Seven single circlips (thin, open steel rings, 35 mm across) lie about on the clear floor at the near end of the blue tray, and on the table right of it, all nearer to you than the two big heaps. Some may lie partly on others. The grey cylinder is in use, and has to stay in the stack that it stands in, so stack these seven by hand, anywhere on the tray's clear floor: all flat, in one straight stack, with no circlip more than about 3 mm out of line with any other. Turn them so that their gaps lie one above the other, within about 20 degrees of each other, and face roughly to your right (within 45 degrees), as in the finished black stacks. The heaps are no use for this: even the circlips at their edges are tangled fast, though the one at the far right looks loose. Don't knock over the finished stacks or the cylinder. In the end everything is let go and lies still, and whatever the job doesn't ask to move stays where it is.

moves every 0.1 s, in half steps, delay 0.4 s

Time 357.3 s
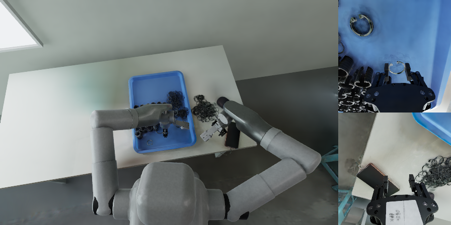C567 R569771338500600500438500578044e616676281 L498794345500600500497500400034e440683318

L535500525e530524502
L529500523e524528502
L530500517
L521500509
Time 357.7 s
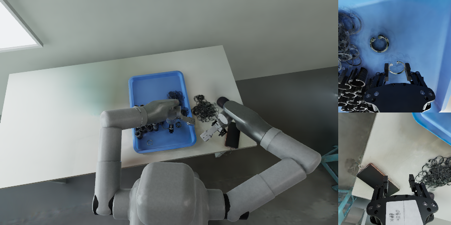C567 R569771338500600500438500578044e616676281 L505793351500600500497500400034e447685319

L517500509
L517500509
L513500508
L511500508e506518501
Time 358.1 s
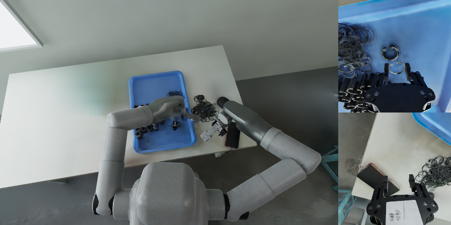C567 R569771338500600500438500578044e616676281 L511793355500600501497501400034e453688319

L511500508e506522501
L516500502
L512500504
L511500506
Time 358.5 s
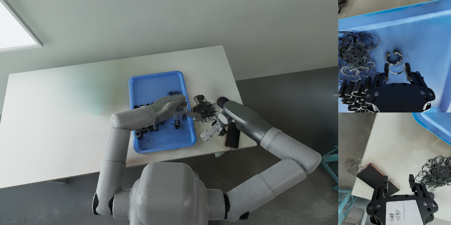C567 R569771338500600500438500578044e616676281 L513793357500600501497501400034e456689319

L509500505
L508500503
hold
Le496512501
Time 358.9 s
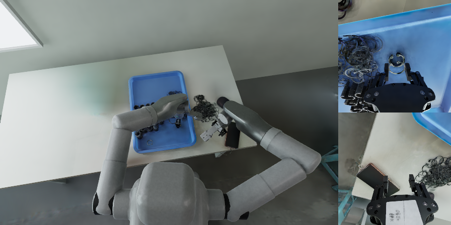C567 R569771338500600500438500578044e616676281 L515793358500600500497500400034e457692319

Le494512501
L503500494
hold
hold
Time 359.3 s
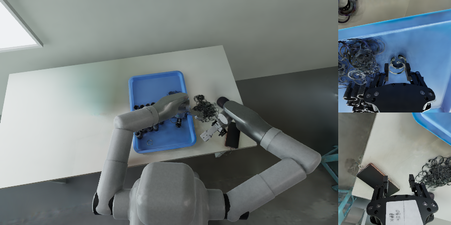C567 R569771338500600500438500578044e616676281 L516793359500600501497501400034e458692318

hold
hold
hold
hold
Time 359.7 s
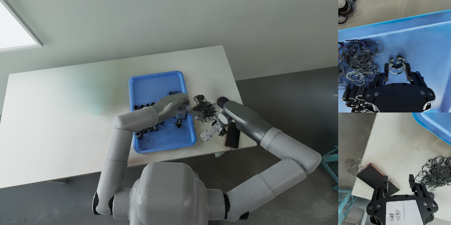C567 R569771338500600500438500578044e616676281 L516794358500600500497500400034e458693319

hold
hold
hold
L498506498
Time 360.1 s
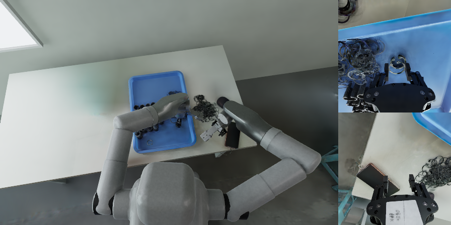C567 R569771338500600500438500578044e616676281 L516793359500600500497500400034e458694319

L498512498
L497514495
L498512498
L498512500
L500510502
L500506502
Le496512499
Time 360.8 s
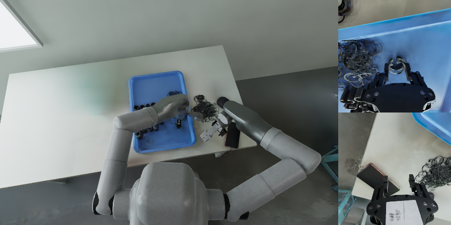C567 R569771338500600500438500578044e616676281 L516796358500600500497500400034e457695319

Le496512499
L503500496
L502500500
hold
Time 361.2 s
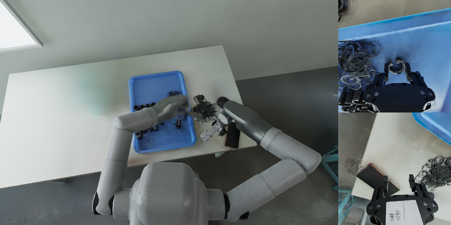C567 R569771338500600500438500578044e616676281 L515797358499600501497501400034e457696319

hold
hold
hold
hold
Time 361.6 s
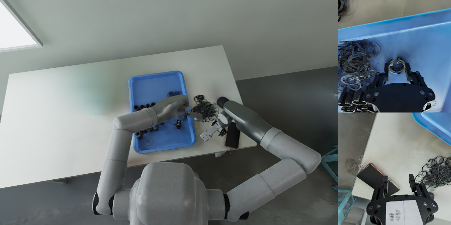C567 R569771338500600500438500578044e616676281 L516797358500600500497500400034e456697319

L502500498
L503500496
hold
hold
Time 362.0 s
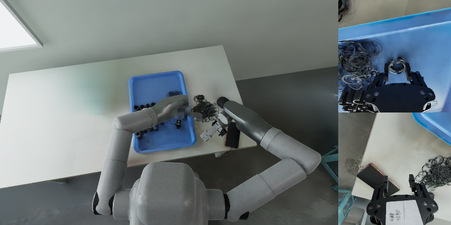C567 R569771338500600500438500578044e616676281 L515797358500600500497500400034e456697319

hold
hold
L500500500500500500514
L500500500500500500509
L500500500500500500506
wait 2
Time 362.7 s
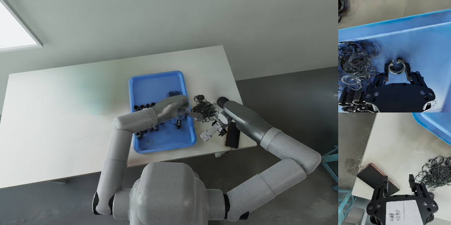C567 R569771338500600500438500578044e616676281 L516797358500600500497500400036e456697319

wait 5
L496490497
L491480495
L470478483500516500500
L449484474500534500500
L434494466500540502500
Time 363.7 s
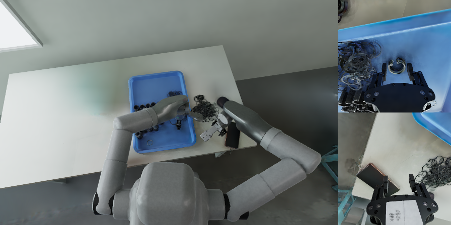C567 R569771338500600500438500578044e616676281 L516797357500600500497500400043e455696319

L431498463500538502500e425476499
L455498475500522500500e448492498
L460498472498522500500
L452496469500534500500
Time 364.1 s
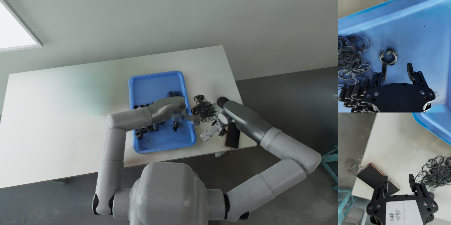C567 R569771338500600500438500578044e616676281 L510794353500600500481500402043e449692319

L437498464500540500500
L436498466500540500500
L442498467500538502500
L446498470500538502500
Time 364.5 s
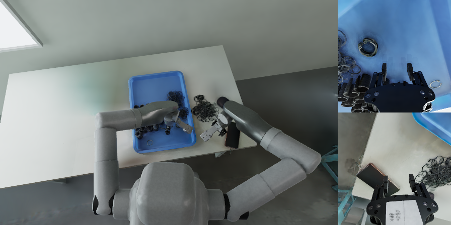C567 R569771338500600500438500578044e616676281 L500794347500600500461500408043e438688319

L450500472500540502500e454490485
L451500474500538502500e452496485
L458500471498538500500
L459498474498538500500
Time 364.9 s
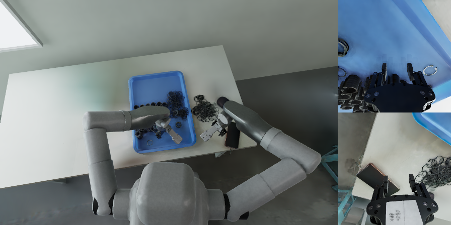C567 R569771338500600500438500578044e616676281 L488794339500600500433500426043e428682316

L461498480498538500500
L466500483500538500500e464504484
L477500491500522502500e469516489
L484502485498520500500
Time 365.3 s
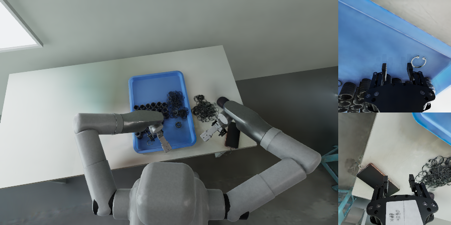C567 R569771338500600500438500578044e616676281 L480794334500600500415500448043e420681313

L486500488500528500500
L483500489500522500500
L485502494500522500500e477516491
L485504494500528500500e473522490
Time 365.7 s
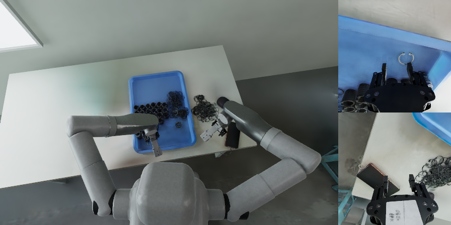C567 R569771338500600500438500578044e616676281 L475794332500600500406500465043e415680311

L490504488498524500500
L491504491498528500500
L491506495498536500500
L490506499500538502500e488516496
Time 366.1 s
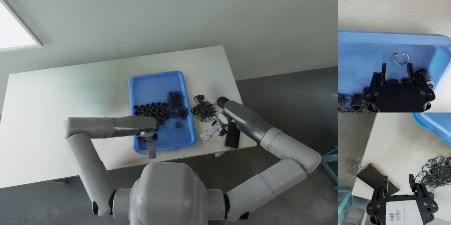C567 R569771338500600500438500578044e616676281 L472794330500600501401500486043e412681310

L494506501500538502500e486522496
L498504500498520500500
hold
hold
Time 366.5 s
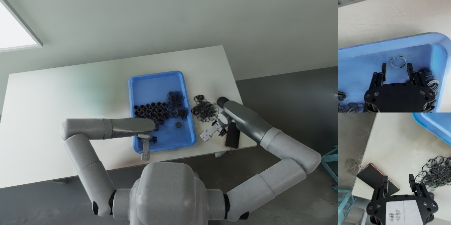C567 R569771338500600500438500578044e616676281 L471795329499600500401499511043e410683309

hold
hold
hold
hold
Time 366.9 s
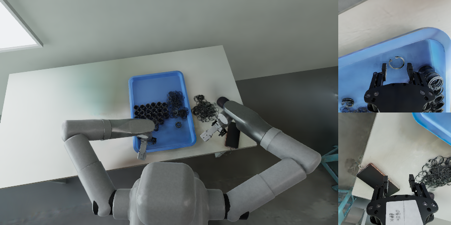C567 R569771338500600500438500578044e616676281 L471796329499600500402499520043e409685309

L500506500
L500512500
L500516500
L500516500
L500516498e494522499
L500514498e492522499
L500510498
L498504500502502500485
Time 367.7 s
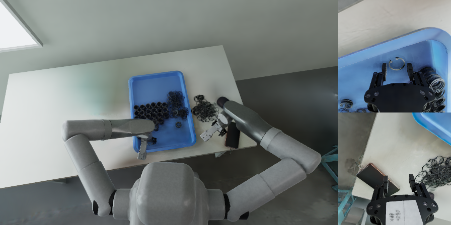C567 R569771338500600500438500578044e616676281 L471798329500600500402500520043e409687309

L496502499502500500485
L496502497500500500489
L496502497500500500494
L498502498500500502494
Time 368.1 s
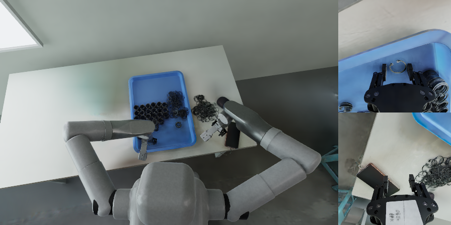C567 R569771338500600500438500578044e616676281 L472799329500600500402500521038e408689309

L498502498500500502494
L498502498500500500504
hold
hold
hold
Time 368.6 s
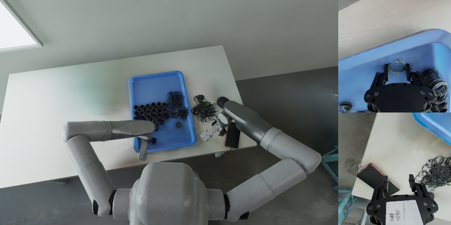C567 R569771338500600500438500578044e616676281 L471800329500600501402500520034e408689309

hold
L498488500
L500474500
L520464515500484500500
L540460530502470500500
L558472545504466499500
L566486548502466498500
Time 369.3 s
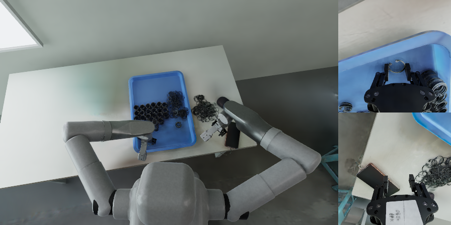C567 R569771338500600500438500578044e616676281 L471799328500600500402500520034e409689309

L546496533502478498500
L546496531502478498500
L555496537500468500500
L566496542502464498500e565502524
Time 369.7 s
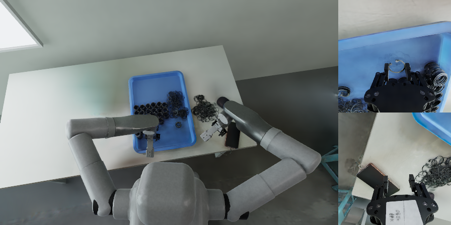C567 R569771338500600500438500578044e616676281 L478793333499600499400499499034e413687311

L563498540502464498500e564498520
L553496540502464500500
L551496540502462500500
L552496534502462498500
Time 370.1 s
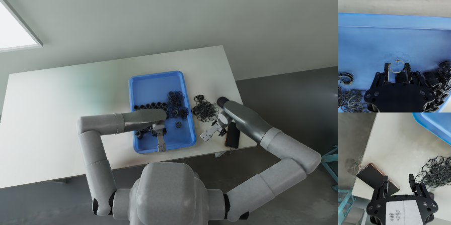C567 R569771338500600500438500578044e616676281 L490793340500600499403500475034e424690316

L550498530502462498500
L546498527500462498500e550506505
L543496527500464498500e548504505
L536496530504464501500
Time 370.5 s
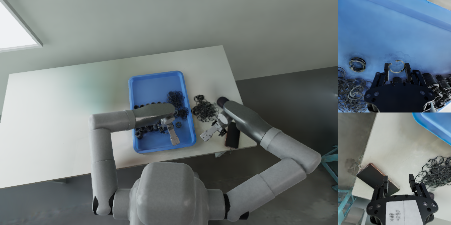C567 R569771338500600500438500578044e616676281 L498793347499600500412499452034e433691318

L533496525502464500500
L525496512500478498500
L521496511500478498500
L520498513500472498500
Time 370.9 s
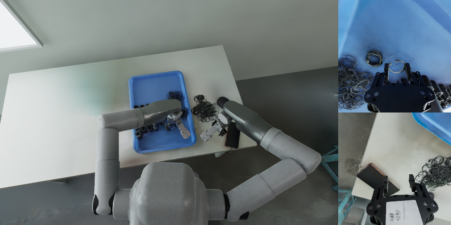C567 R569771338500600500438500578044e616676281 L506793352500600500428500430034e442693319

L521496511500478498500
L519496509500478498500
L517496511500474500500
L517498511502476498500
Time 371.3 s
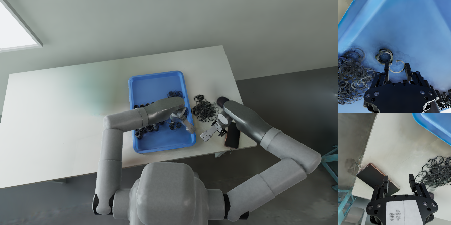C567 R569771338500600500438500578044e616676281 L510793355499600500446500416034e447696320

L517496509502472498500
L515496508500466498500
L515496508500476498500
L511498506500488498500
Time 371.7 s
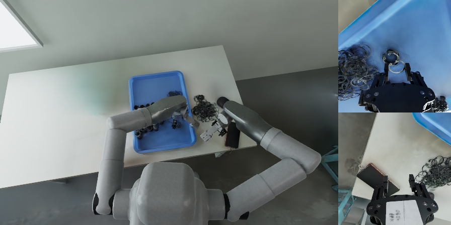C567 R569771338500600500438500578044e616676281 L512793356499600500459499409034e450698319

L510496503
L506496503
L506496503
L504496503
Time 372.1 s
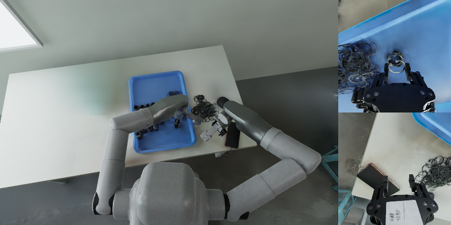C567 R569771338500600500438500578044e616676281 L514793357499600500476500403034e451700319

L504496503
L502498502
hold
hold
hold
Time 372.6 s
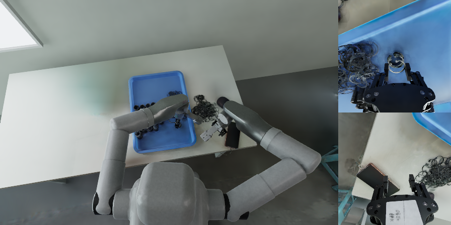C567 R569771338500600500438500578044e616676281 L515793357500600500477500403034e452700319

L502506500500498500500
L502512500500494500500
L502516500500494500500
L502512498
L500510498
L500510498
L500506500
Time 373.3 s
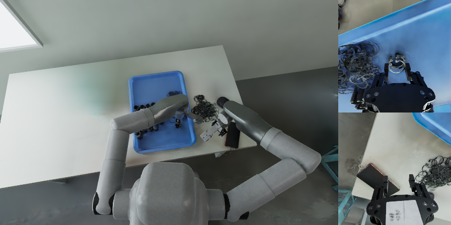C567 R569771338500600500438500578044e616676281 L515794358500600500480500402034e452701319

hold
hold
hold
hold
